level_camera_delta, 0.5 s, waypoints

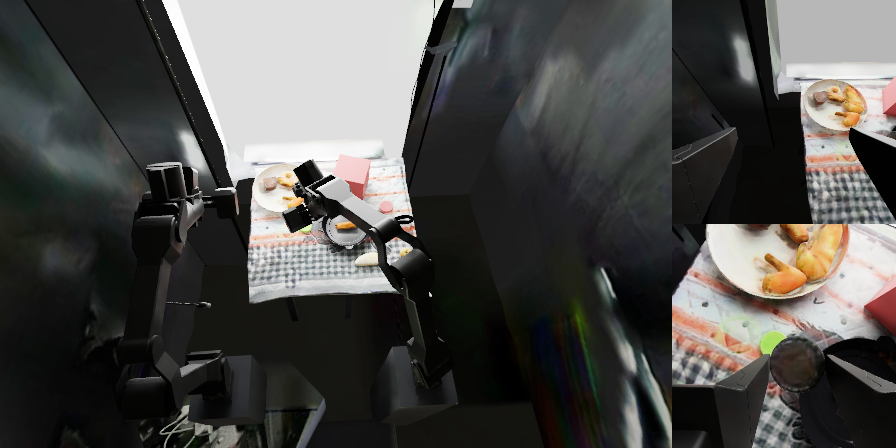R -63 882 585, -22 89 40, 86 -1 50, 39. L -303 686 499, -5 63 77, 100 1 6, 86. Camera 984, 0 85 53, 100 0 0

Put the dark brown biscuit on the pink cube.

R643448588501505500489 L500500500500500500500
